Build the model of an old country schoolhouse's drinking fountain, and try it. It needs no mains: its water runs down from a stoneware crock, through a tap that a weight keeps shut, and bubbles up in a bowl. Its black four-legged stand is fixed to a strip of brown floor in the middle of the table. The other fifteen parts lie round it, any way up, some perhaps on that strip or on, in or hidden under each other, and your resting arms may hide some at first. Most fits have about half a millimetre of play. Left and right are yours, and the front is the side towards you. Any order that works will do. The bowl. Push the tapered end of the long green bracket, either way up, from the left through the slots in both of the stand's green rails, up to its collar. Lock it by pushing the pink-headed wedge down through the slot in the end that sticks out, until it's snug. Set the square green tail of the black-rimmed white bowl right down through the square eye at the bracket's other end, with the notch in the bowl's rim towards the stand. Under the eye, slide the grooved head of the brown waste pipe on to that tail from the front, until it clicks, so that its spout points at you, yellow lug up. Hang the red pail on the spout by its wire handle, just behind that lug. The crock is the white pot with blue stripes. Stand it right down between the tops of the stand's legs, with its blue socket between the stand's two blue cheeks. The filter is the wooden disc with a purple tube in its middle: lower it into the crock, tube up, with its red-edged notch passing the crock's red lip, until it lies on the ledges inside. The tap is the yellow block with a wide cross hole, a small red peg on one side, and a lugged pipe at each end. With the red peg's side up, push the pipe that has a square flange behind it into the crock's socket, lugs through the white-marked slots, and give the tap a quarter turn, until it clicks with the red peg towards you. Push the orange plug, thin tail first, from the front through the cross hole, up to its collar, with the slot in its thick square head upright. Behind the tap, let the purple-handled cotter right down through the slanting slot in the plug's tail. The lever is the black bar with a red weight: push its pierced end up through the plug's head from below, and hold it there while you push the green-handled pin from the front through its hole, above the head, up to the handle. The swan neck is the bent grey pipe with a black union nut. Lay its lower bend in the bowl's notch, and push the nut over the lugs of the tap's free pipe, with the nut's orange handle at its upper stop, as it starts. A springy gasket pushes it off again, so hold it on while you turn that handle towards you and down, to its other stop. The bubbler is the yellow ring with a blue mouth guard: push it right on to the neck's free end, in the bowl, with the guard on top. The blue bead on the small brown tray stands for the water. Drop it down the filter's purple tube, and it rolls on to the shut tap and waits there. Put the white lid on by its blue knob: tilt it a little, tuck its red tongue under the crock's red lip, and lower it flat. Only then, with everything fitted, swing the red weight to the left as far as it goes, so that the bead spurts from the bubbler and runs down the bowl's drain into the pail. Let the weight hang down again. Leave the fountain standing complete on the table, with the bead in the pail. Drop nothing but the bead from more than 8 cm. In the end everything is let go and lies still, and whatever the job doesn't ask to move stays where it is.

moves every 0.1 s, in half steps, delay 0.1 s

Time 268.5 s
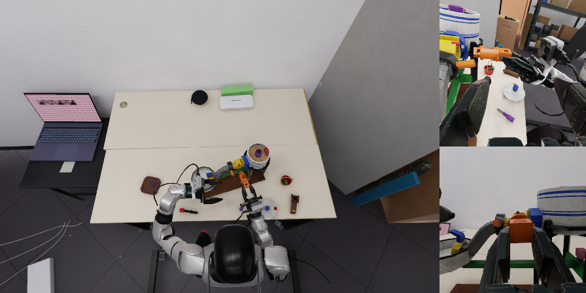C564 R524724315470463588595500532022e555757235 L501719305600507506507479403069e440733268

R498510518 L508492517508496506500
R501510513 L508492517507496504500
R501508507 L507494516507496504500
R501506504 L508494517507496504500
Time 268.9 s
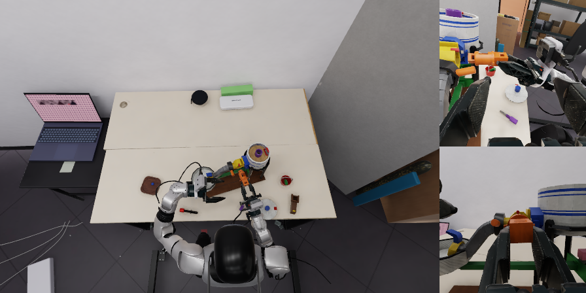C564 R524724317470463588595499532022e555757236 L503718306599509505507483402069e441732270

R501506504 L503496514506496503500
R503504503 L498496513
R503504503 L496498513
R501504501 L496498513
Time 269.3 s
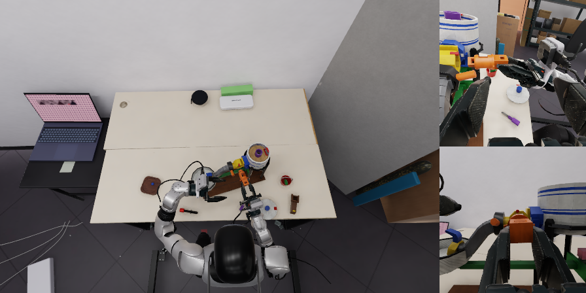C564 R524725318470463588595499532022e555757237 L504717306599510505507484402069e441731271

R500504503 L496498513
L494496511
L497496508
L499496504
L497498503
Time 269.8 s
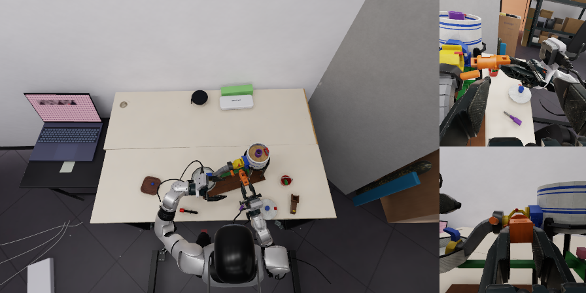C564 R524725318470464588595499531022e555757237 L504717308599510507508485402069e442731271

hold
hold
hold
hold
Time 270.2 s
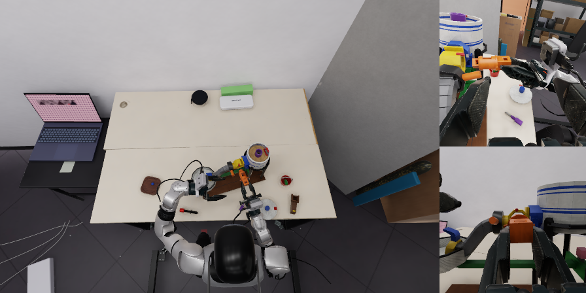C564 R524725318470464588595499531022e555757237 L504717308599510507509485402069e442731271

R500500506500502503490
R500500511
R497500511499502504490
R497500511
R496500513
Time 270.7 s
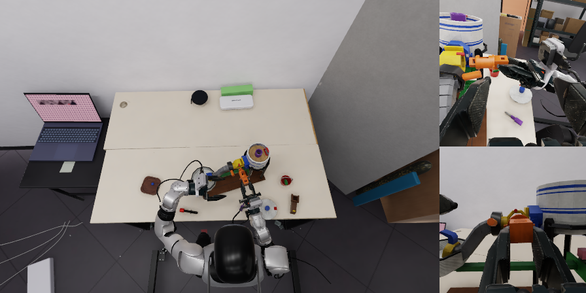C564 R524725320472464589595501530022e554758238 L504717308599510507509485402069e442731271

R496500510
R499502504
hold
hold
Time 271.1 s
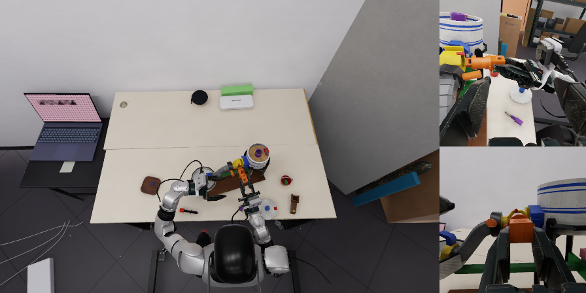C564 R523725321472464589595501530022e553758240 L504717308599510507509485402069e441731271

hold
R498500510
R496500518501498501490
R494500520
R497502514
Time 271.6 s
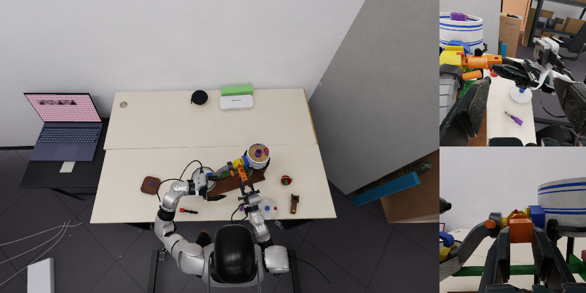C564 R523725323472464589595501530022e553758242 L504717308599510507509485402069e441731271

R497500508
R499498504
R499498504
R499498504
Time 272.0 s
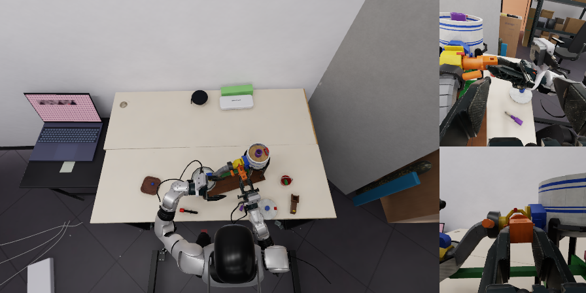C564 R522726324472464589595501530022e552758243 L504717308599510507509485402069e441731271

R497498503
R499496501
R500496503
R500496503
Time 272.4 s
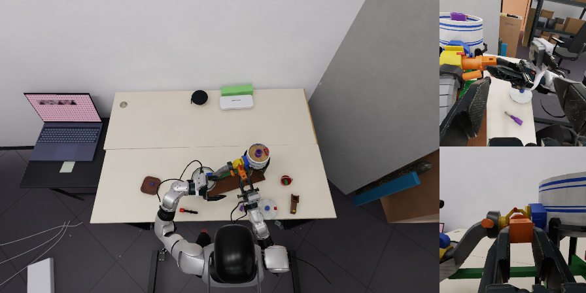C564 R522725325472464589595501530022e552758243 L504717308599510507509485402069e441731271

R497496503
R497498503
R497500503
R497500506
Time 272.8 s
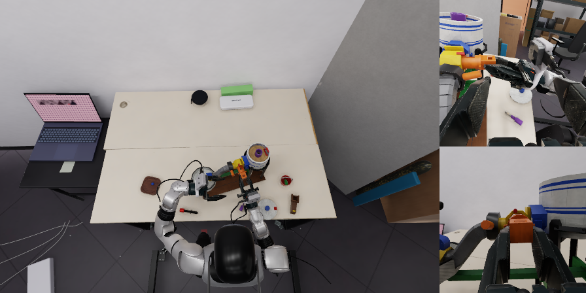C564 R522725325472463589595501530022e552758244 L504717308599510507509485402069e441731271

R497498508
R497498508
R499498504
hold
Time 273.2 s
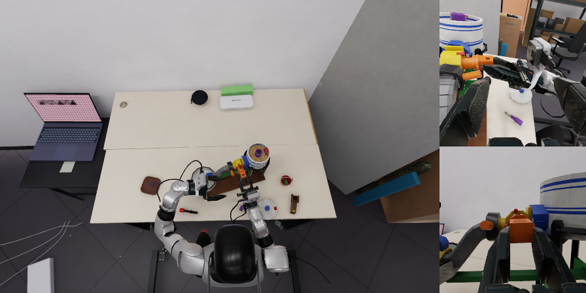C564 R522725326472463589595501530022e552758245 L504717308599510507509485402069e441731271

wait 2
R499498507
R497500514501500499490
R496502518
R496502518
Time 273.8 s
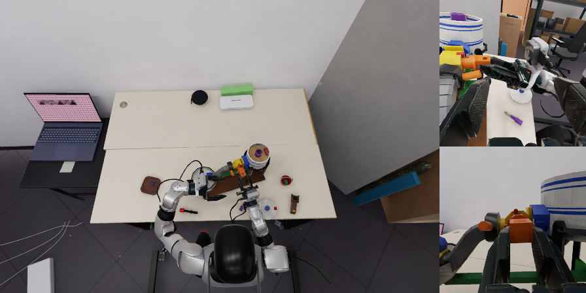C564 R521725328472463589595500530022e551758247 L504717308599510507509485402069e441731271

R497500517
R498500513
R497500511
R497500514
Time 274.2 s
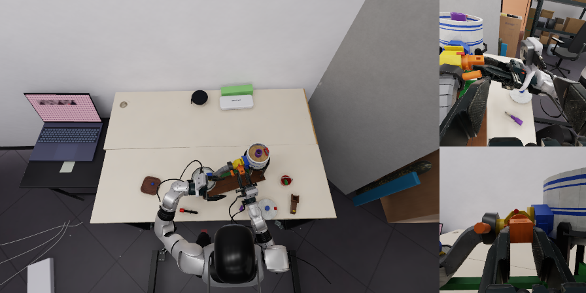C564 R520726330472463589595500530022e551758249 L504717308599510507509485402069e441731271

R497500511
R500500506
hold
hold
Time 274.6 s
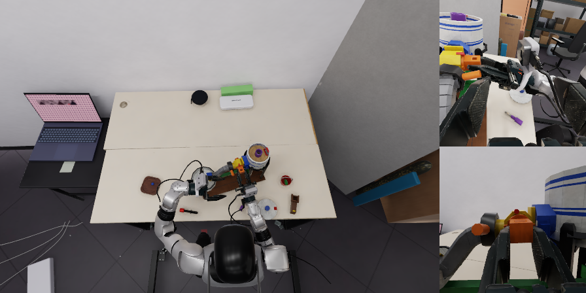C564 R520726332472463589595500531022e550758250 L504717308599510507509485402069e441731271

hold
R500500500500500500514
R500500500500500500506
hold
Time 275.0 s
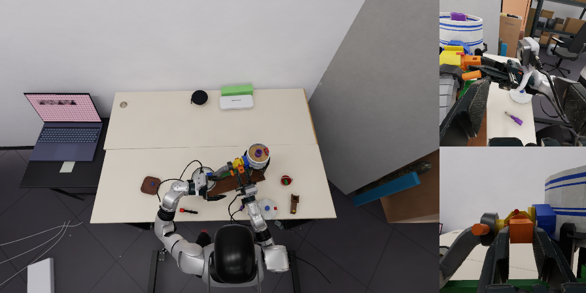C564 R520726332472463589595500531030e550758250 L504717308599510507509485402069e441731271

hold
R504504490
R506508480
R510512468500500500505
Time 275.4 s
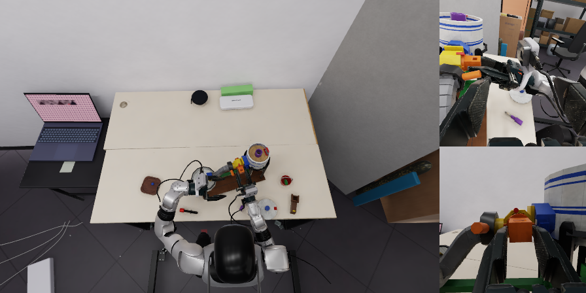C564 R521727331472464589595500530028e551758248 L504717308599510507509485402069e441731271

R510510459503498500505
R510510459
R507504462
R500500475503494494500
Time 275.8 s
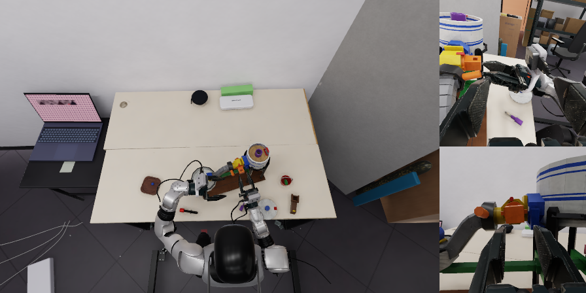C564 R524730325472464589595500530032e553758243 L504717308599510507509485402069e441731271

R497500486503490489500
R496504490503484477500
R497510491500480469500
R499512490499476465500
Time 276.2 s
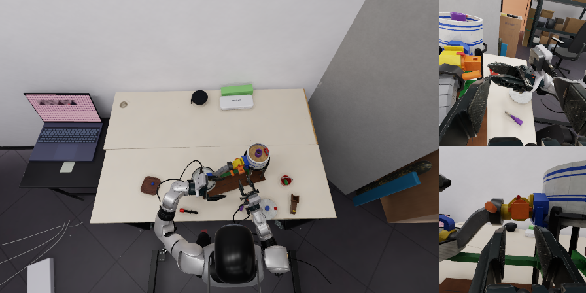C564 R523731323460467586592488538032e558757242 L504717308599510507509485402069e441731271

R499514490499474465500
R499518490499476465500
R497518491499476465500
R497520491498476463500
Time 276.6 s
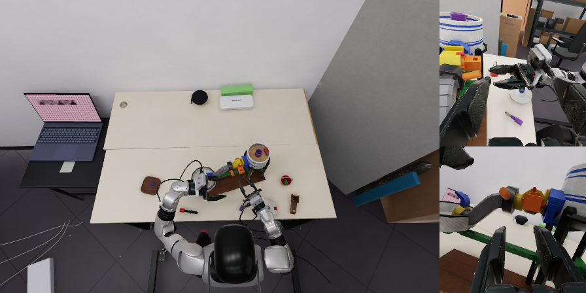C564 R521735321439481577578467554032e568753244 L504717308599510507509485402069e441731271

R497522491498476463500
R499524493498476463500
R499524493498476463500
R501526496496476462500
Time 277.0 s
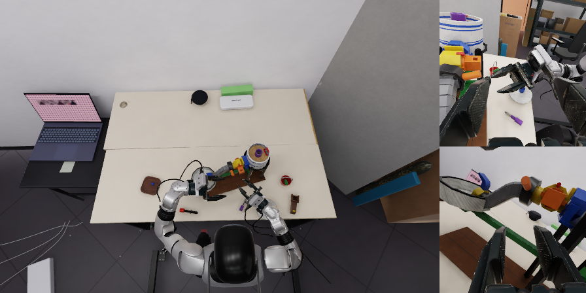C564 R520738319426495567561454564032e574749248 L504717308599510507509485402069e441731271

R501526496496476462500
R501528496498478463500
R503528494498478463500
R504530493496478462500
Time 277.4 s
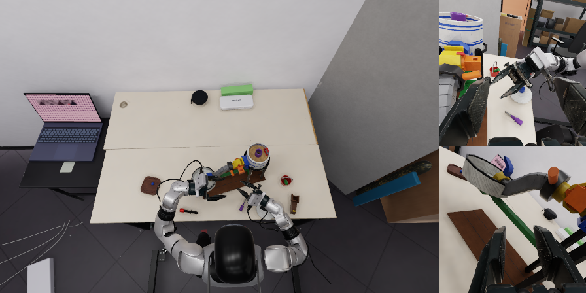C564 R519742317417513554538443573032e579745253 L504717308599510507509485402069e441731271

R506530494498476460500
R507532496498478460500
R510530496498478460500
R510530493498478460500
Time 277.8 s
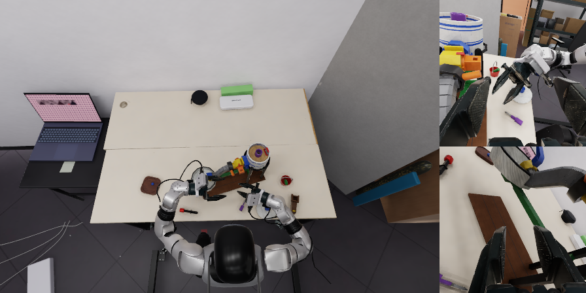C564 R518747315414533539512439578032e581740259 L504717308599510507509485402069e441731271

R511530494495478460500
R513532493495476460500
R514532494495478460500
R516532493496478462500
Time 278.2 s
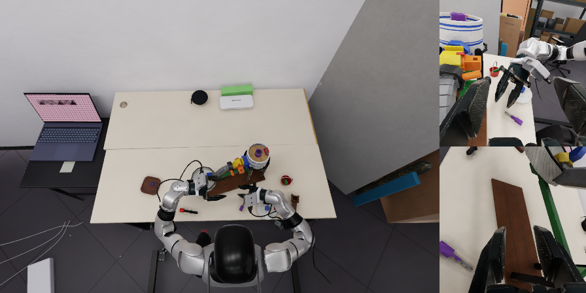C564 R518752313419553524485441579032e582735265 L504717308599510507509485402069e441731271

R516530493496478462500
R518528493498478460500
R521528493498478460500
R521526493498478460500
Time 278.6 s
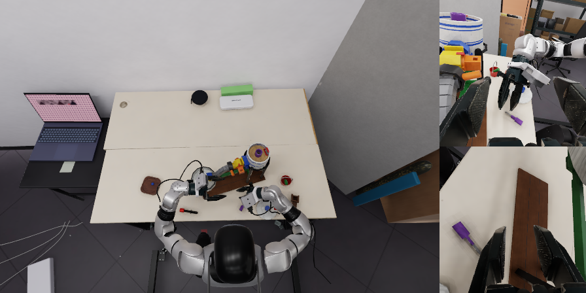C564 R519757310430571510459449576032e580732271 L504717308599510507509485402069e441731271

R521526493496478462500
R520524495496478462500
R521522496498478460500
R521520496498478460500
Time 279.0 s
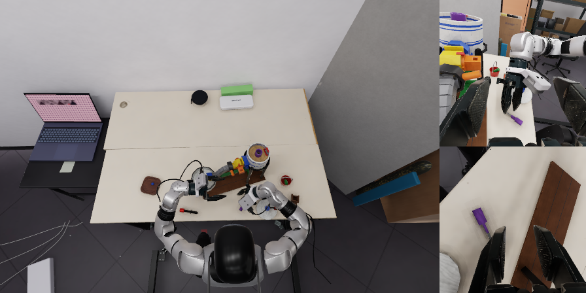C564 R521761307448585497437463568032e578728276 L504717308599510507509485402069e441731271

R523520497499480462500e486462531
R524518499499480462500e486458531
R524518499498482463500
R516514496496488476500
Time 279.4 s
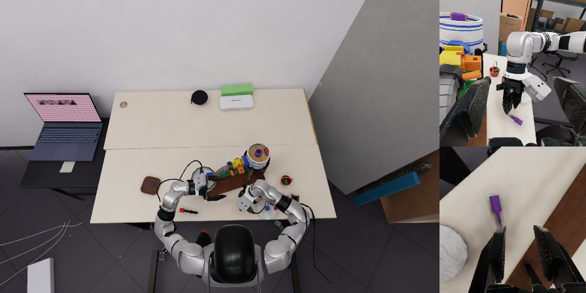C564 R524764305470595490420481557032e575723282 L504717308599510507509485402069e441731271

R516508502499490479500
R517506506502490476500e484470518
R511502509502490479500e481464521
R511506506500492480500
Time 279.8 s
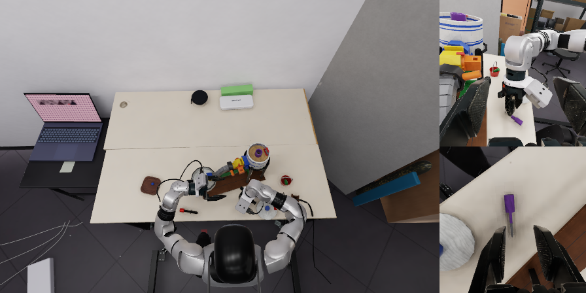C564 R526766305485598488413493549032e571721285 L504717308599510507509485402069e441731271

R510508502496494484500
R504500507500498492500
R504494513e496486504
R503492514506504500500e500486503
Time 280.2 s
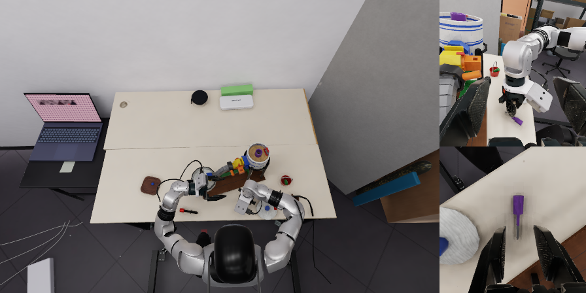C564 R527768303493598484411501545032e569718287 L504717308599510507509485402069e441731271

R501490513
R498492510
R497490511
R497490511
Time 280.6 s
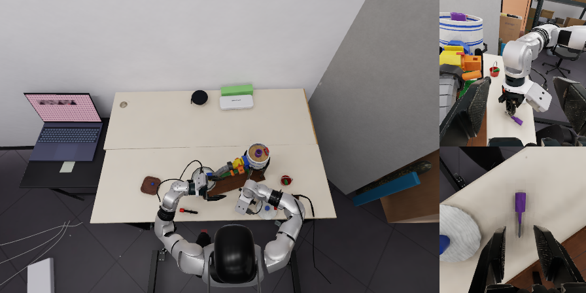C564 R528768304493599485411501546032e569717287 L504717308599510507509485402069e441731271

R498492510
R500496506
hold
hold
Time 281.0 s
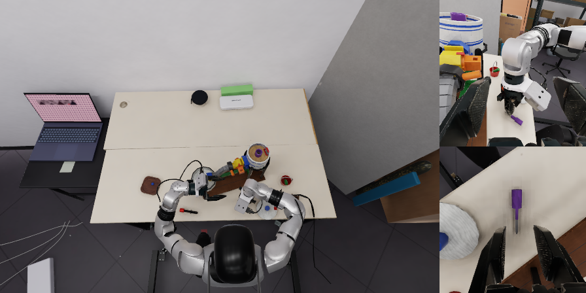C564 R527767305492599486412500547032e569717287 L504717308599510507509485402069e441731271

hold
R501518499
R501532499499502501500
R504532499
R503530497e496494504
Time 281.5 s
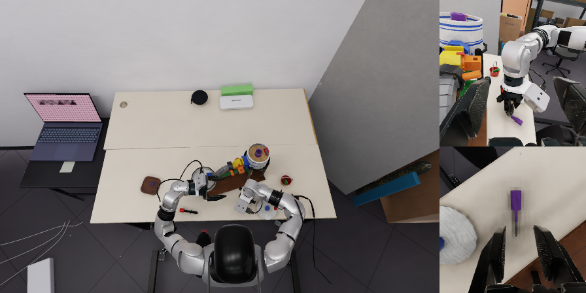C564 R527770305491599486412499548032e569718287 L504717308599510507509485402069e441731271

R503528497e496490504
R504530493
R503526492
R501522493
